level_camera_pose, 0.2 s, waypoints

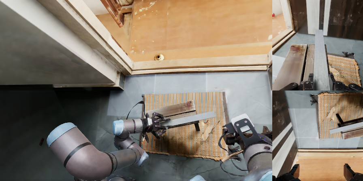R 134 693 65, 5 87 49, -99 -1 11, 88. L -185 1065 140, 78 61 12, 15 0 -99, 34. Camera 1380, -32 90 30, 94 34 0
R533673266505587549401499511088 L454766285578561512515500401034

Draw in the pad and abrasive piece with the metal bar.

L454770285578561512515500401052
